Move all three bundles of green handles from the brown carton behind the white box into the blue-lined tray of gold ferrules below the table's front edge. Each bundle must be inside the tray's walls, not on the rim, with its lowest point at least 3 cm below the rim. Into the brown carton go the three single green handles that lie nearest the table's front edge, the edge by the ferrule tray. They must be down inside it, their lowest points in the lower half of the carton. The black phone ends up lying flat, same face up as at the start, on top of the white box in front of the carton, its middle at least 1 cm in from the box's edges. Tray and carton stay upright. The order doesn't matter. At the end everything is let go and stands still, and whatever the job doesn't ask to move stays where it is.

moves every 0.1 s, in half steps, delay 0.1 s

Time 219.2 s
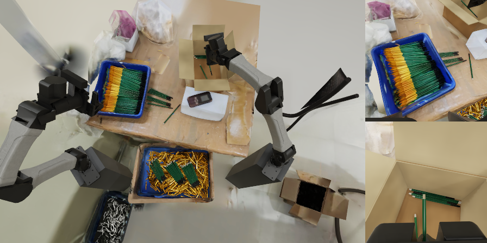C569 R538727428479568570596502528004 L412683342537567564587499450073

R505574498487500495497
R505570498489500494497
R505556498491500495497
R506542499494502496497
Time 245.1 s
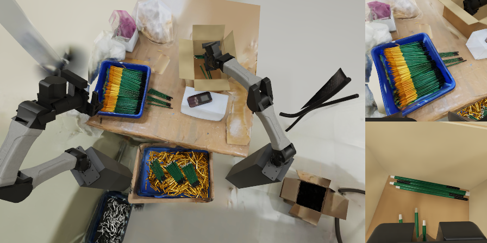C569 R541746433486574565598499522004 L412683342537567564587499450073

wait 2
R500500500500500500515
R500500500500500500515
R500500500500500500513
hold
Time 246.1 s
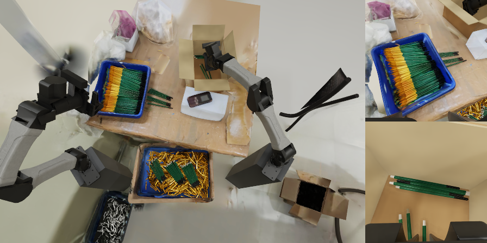C569 R541746433486574565598499522017 L412683342537567564587499450073

R497470503503500503500
R494446507509500505500
R491424510512500508500
R490400513516500511500
R489378514519500513500
R489356514523500516500
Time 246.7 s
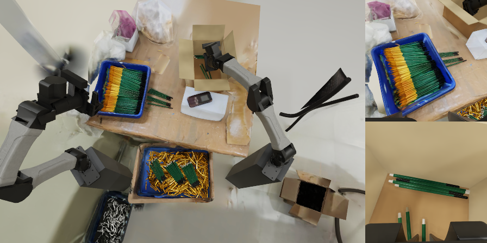C569 R541746432486575565598499522017 L412683342537567564587499450073

R486334513526498519500
R483328501523496523500
R480338489518492527500
R474362470511486530493
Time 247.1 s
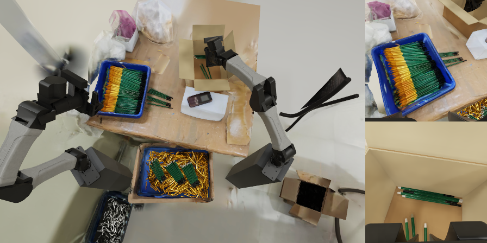C569 R539731433481569570597504522017 L412683342537567564587499450073

R467382456504482533493
R461402443498478536495
R456410436496474539500
R451420430492472541500
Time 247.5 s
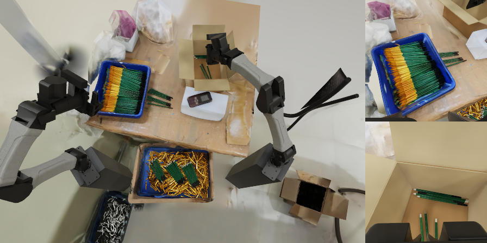C569 R535724427467567567594517529003 L412683342537567564587499450073

R450424426492472541500
R448434427491474539494
R450442426490474537494
R451454430490476533500
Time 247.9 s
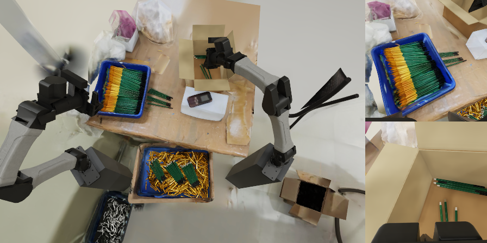C569 R530724419451565558587533536000 L412683342537567564587499450073

R451462430491476528500
R453466438494480525500
R458464444496482521500
R470450463501488517500
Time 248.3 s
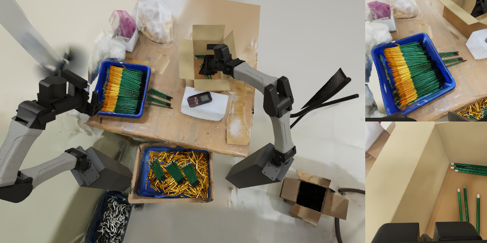C569 R525729410440564548580545540000 L412683342537567564587499450073

R481436478506492513500
R487426490509496511500
R488426492509496509500
R490428493509496509500
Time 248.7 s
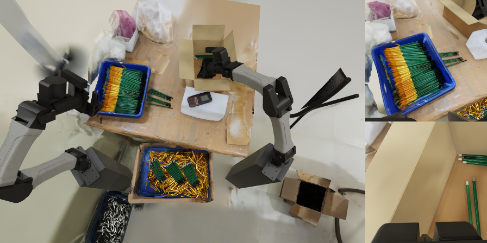C569 R523731407438564545578548540000 L412683342537567564587499450073

R489428494509496509500
R491434495509496509500
R494452496507498506500
R497476497
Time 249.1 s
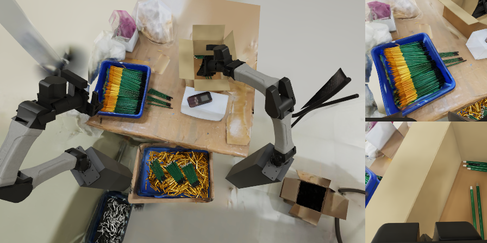C569 R522722407434559547575549544000 L412683342537567564587499450073

hold
R501508502
R501510502
R502508504
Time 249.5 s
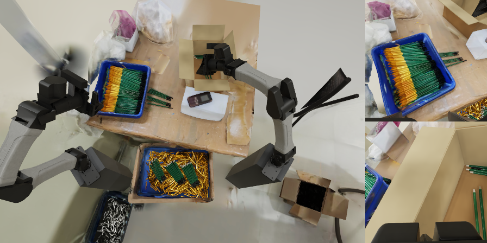C569 R521721406434559547575549544000 L412683342537567564587499450073

R500508504
R500508504
R500506504
R500506504
R500506504
R500506504
R493506503
R486508504
R484512507
R481518506
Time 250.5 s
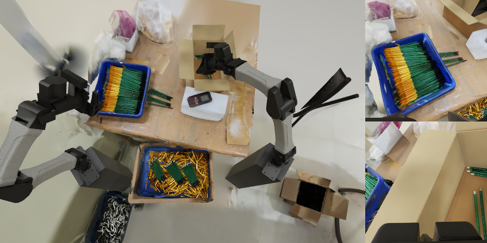C569 R520719407433558547574550545000 L412683342537567564587499450073

R484522509
R486522513
R485518515
R483518516
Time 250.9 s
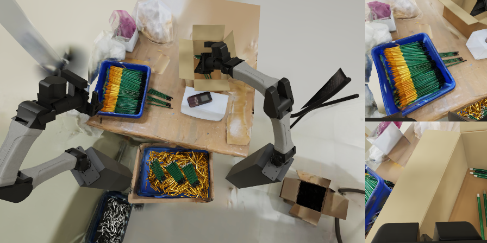C569 R518720408434559547575549544000 L412683342537567564587499450073

R481518517
R481520517
R481520515
R481520515
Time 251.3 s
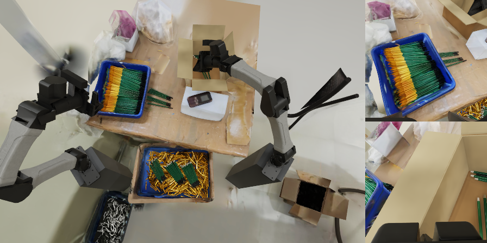C569 R516721411434559547575549544000 L412683342537567564587499450073

R479518516
R478520514
R478520514
R477522512
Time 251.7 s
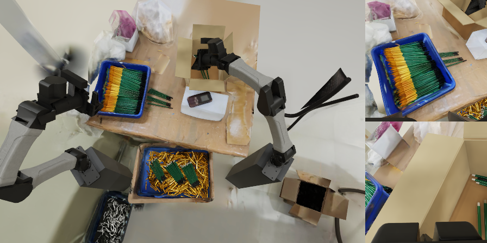C569 R514720414434559547575549544000 L412683342537567564587499450073

R482522508
R486522502
R488522499
R490522498
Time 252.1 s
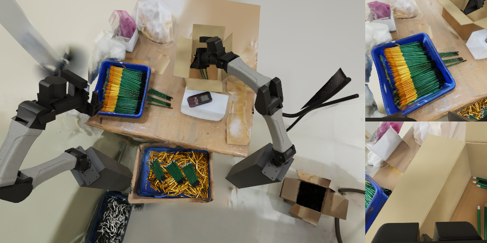C569 R513720415434558547575549544000 L412683342537567564587499450073

R490522498
R492522497
R492522497
R493518494
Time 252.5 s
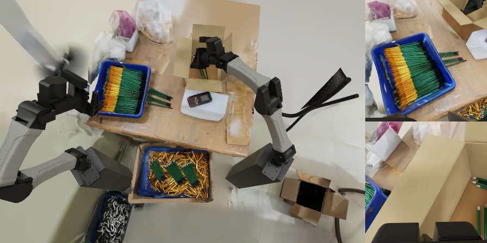C569 R513721416435559548576549543000 L412683342537567564587499450073

R495514494
R494508492
R494506492
R494506492
R494506492
R497506493
R497506493
R497506493
R497506493
R497504493
R498504495
R498504495
R498504495
R500502496
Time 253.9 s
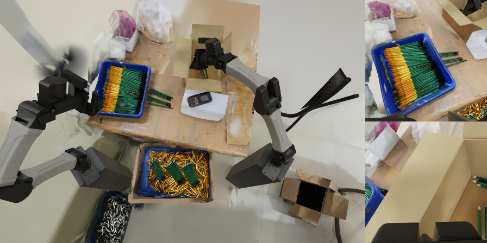C569 R512723416435559548576549543000 L412683342537567564587499450073

R500502496
R500502496
R500502496
R500502496
R500502496
R500502496
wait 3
R501496502
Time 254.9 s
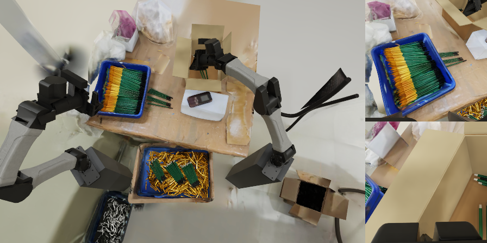C569 R512724415434559547575549543000 L412683342537567564587499450073

R501496502
R497496503
R495496502
R493494503
R489494505
R486492504 L519508509502504499487
R483492505 L539514518502506499487
R487490506 L568528531501510497484
R490490507 L582548538496512500489
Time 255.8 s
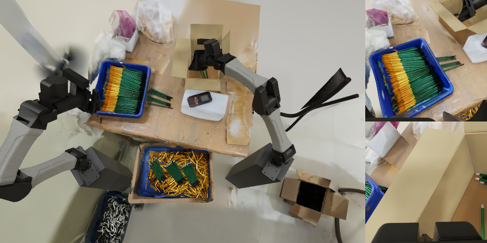C569 R511724415434560546575549544000 L418682345542563565584500446052

R499480512 L592558544495512502481
R502472514504504505500 L595560545495512502492
R504464518507504506500 L596558545496512502482
R506456519507504506500 L596560545496510502491
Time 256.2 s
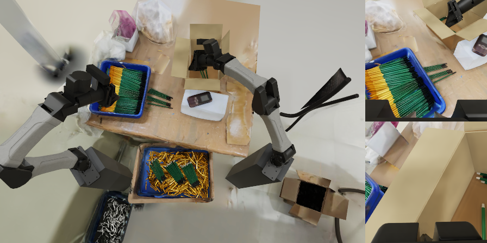C569 R511724415435560546576549543000 L435689354549562561579499438027

R508440518510504509500 L595560545496510502481
R509422520513506510500 L595558547497510503492
R513388518517506514500 L597548551498508501487
R514354516523506516500 L602534557502508499500
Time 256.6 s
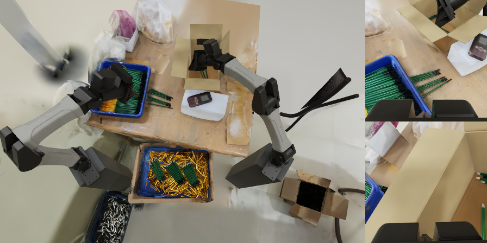C569 R511724415435560546576549543000 L451701362552565556574499433000

R516320512527504521500 L606520562505508496500
R520288511533506525500 L606518562505506496500
R525272506536506526500 L599520559503506497500
R534268507537508525500 L592522555503506497500
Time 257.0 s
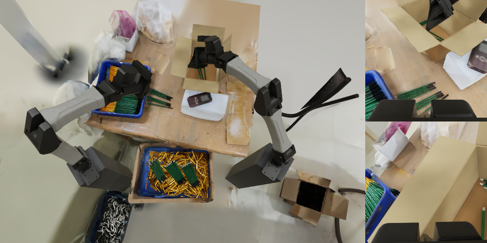C569 R509710412430553547571551548000 L467707372555564554571499429000

R555286511534512513514 L581520549
R575306515532516503508 L576518543
R590328521533520490518 L569516537503504497500
R603330529538522483507 L564514535
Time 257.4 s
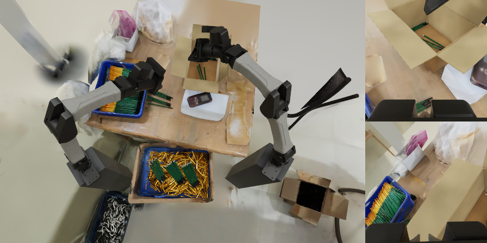C569 R512694408429552547570550551010 L479712379556564553569499428000

R623334531543524474523 L554514533
R638342530546524471511 L551514530
R654364526545522464520 L547514527502502499500
R666378523545522463511 L546516525
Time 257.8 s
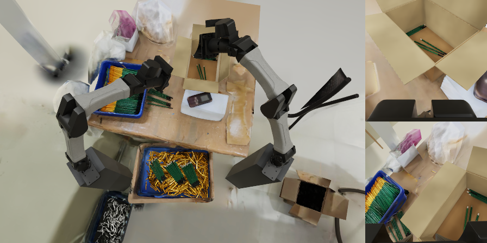C569 R523685404439561551578533553040 L485715384557563553569499427000

R671382520545520464520 L544520524
R673390510544518465512 L540524522
R659410504536516467521 L538528520
R642428505533514470512 L536530521
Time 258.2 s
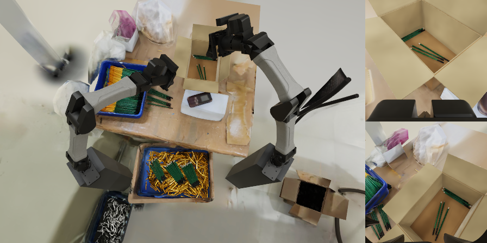C569 R540677403450563559582514555067 L491717387558562553568499427000

R609442513526514480507 L526522515
R585446519522514486500 L517514508
R569442522521516493500 L512508503
R564440522520516496500 L512502503
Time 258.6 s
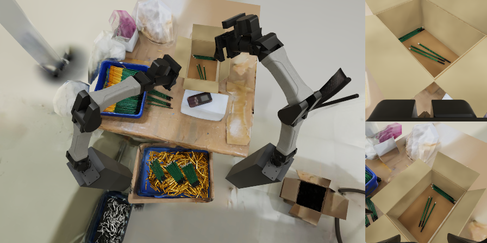C569 R545677402454564561582507556074 L492720389557563552568499427000

R564440520520516496500 L510504502
R564440520520516496500 L510506502
R556444517519514498500 L507508501
R536454508513510499500 L505508498
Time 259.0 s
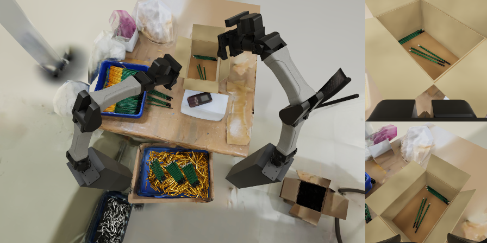C569 R551672404458562566585502552074 L494719389558562553568499427000

R516476502506504499500 L502506499
R499498503
R495504502
R495504502
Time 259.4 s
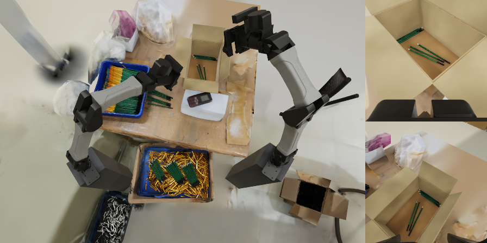C569 R554669404460559570586500550074 L494720389557563553568500427000

R495504502
R495504502
R495506502
R495508502
R495508502
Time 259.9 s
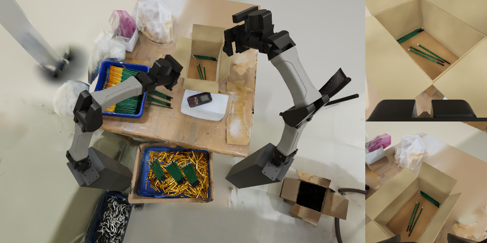C569 R554668404459559570586500550074 L494720389557563553568499427000

R495508502
R496510502
R496510502
R498508501
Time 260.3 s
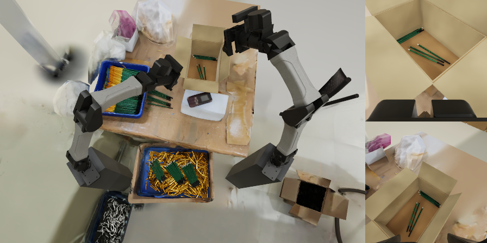C569 R554668404460559570586500550074 L494720389557563553568499427000

R500506500
R500504500
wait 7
L507500501500502500500
L515500504
L520502506502504499500
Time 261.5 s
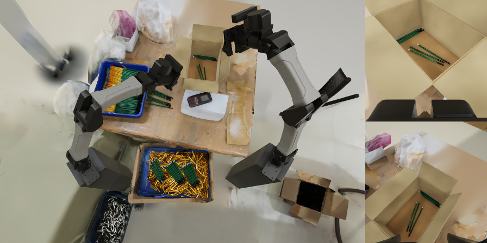C569 R554669404460559570586500550074 L495720390557563553568499427000

L522504505
L521504504
L522504505500506500500
L519502509
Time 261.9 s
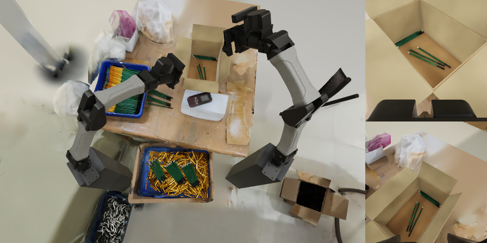C569 R554669404460559570586500550074 L497720392557562553568499427000

L517502510
L510502513
L505502515
L501502517
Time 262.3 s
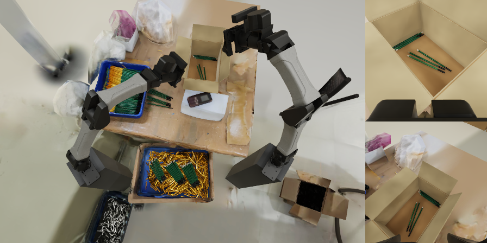C569 R554669404460559570586500550074 L499720394558562553568499427000

L499502518
L495502522
L490504526
L489504529
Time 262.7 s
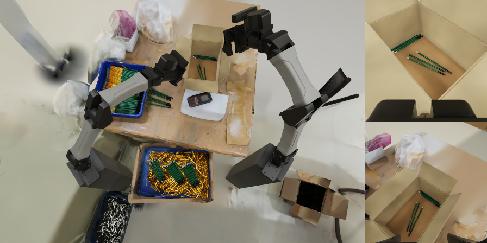C569 R554669404460559570586500551074 L500720396558562552567499426000

L489504529
L490504531
L488504538
L486504541
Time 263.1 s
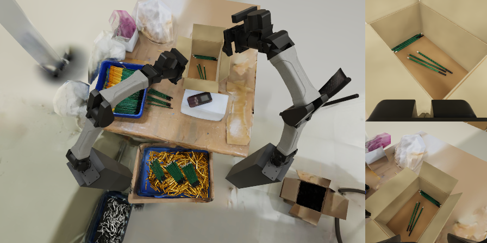C569 R554669404460559570586500551074 L500720398559563550566498425000

L484504542
L482502543
L480502544
L481502537
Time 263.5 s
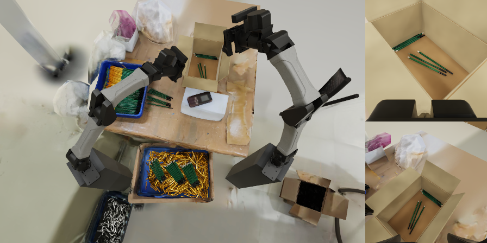C569 R554669404460560569586500551074 L500720401560563549565497424000

L483502530
L485500524
L485500524
L485500524
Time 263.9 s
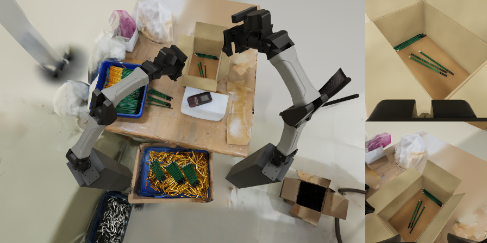C569 R554669404460560569586500551074 L500721402560563549565497424000

L485500524
L486502522
L488500518
L490500513
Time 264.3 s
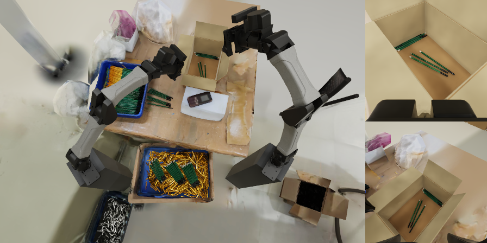C569 R554669404460560569586500551074 L498721404560563549565498424000

L495500509
L497500503
hold
hold
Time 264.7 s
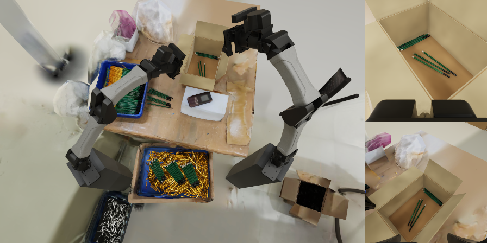C569 R554669404460560569586500551074 L497721405559563551566499425000

L503500497
L504500494
L504500494
L504500494
L504500494
L504500494
L504500494
L501502493499500498500
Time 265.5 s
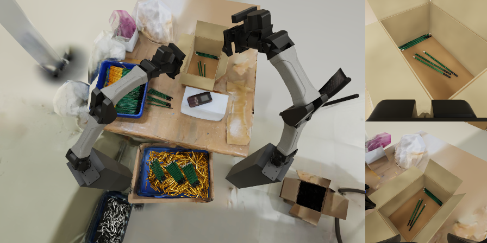C569 R554669404460560569586500551074 L497721406559562551566499425000

L498500490501498497500
L493502485
L487490480499496498500
L488466479504494494500
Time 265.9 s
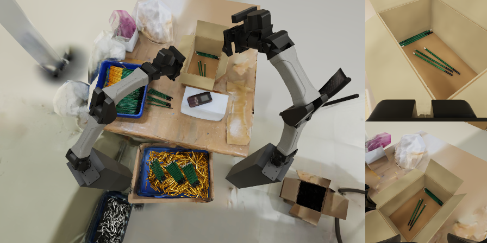C569 R554669404460560569586500551074 L497727406558563552567500426000

L491444480506494489500
L492434482509492485500
L492436482511492484500
L491448480510490487500
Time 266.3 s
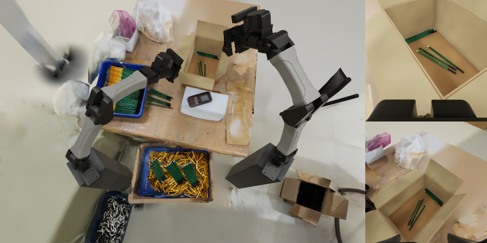C569 R554669404460560569586500551074 L495727406558558558570500429000

L488460479508488488500
L487468482508488488500
L489468481508488488500
L491464480508490488500
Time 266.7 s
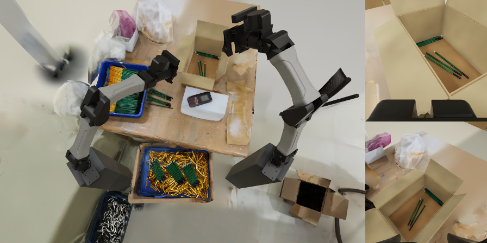C569 R554669404460560569586500551074 L492728407556552565575501434000

L494460481508490488500
L500456485509490490500
L504456489509492490500
L508456492509494490500
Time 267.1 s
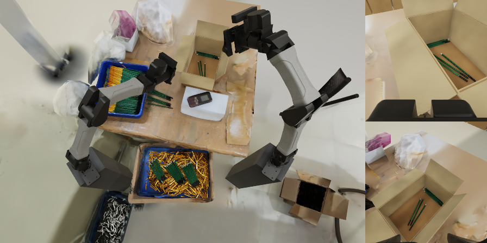C569 R554669404460560569586500551074 L491728408553546571580501440000

L506462493507494490500
L508466492504498494500
L508472492
L510474493
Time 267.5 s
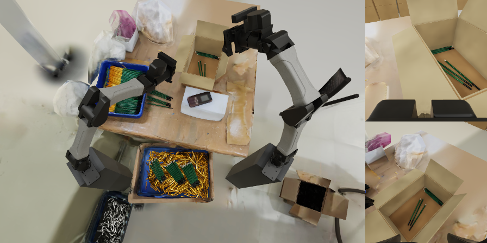C569 R554669404460560569586500551074 L491726410552543574582501442000

L514474496
L513470499
L514468502
L515468504
L518466505499504494500
